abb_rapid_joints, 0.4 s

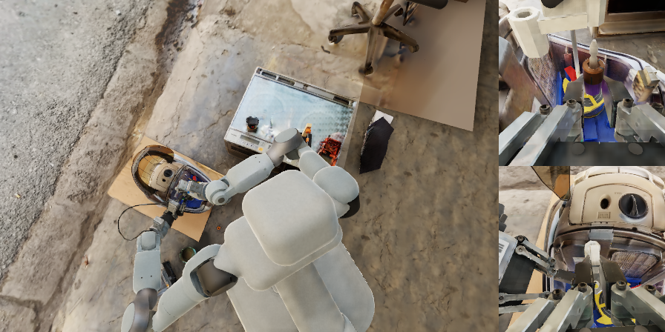R joints -13 84 -65 95 81 -25 52, 391 263 265, 50 51 -70, 72 -69 0, 8. L joints 78 -30 -6 -83 -36 -20 37, 371 255 190, 49 -74 -46, -83 -55 0, 17. Camera 23 89 1531, 23 -13 -96, -49 -87 0
T_ROB_R: MoveAbsJ [-13.3,84.1,-65.3,94.5,81.1,-25.3,52.2], vmax, fine, tool0;
T_ROB_R: g_MoveTo 7.8;
T_ROB_L: MoveAbsJ [78.5,-30.2,-6.2,-82.9,-35.6,-20.2,37.1], vmax, fine, tool0;
T_ROB_L: g_MoveTo 16.6;

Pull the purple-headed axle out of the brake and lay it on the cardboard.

T_ROB_R: g_MoveTo 0.0;
T_ROB_L: MoveAbsJ [96.7,-21.8,-13.4,-91.1,-44.0,-24.6,22.0], vmax, fine, tool0;
T_ROB_L: g_MoveTo 0.0;
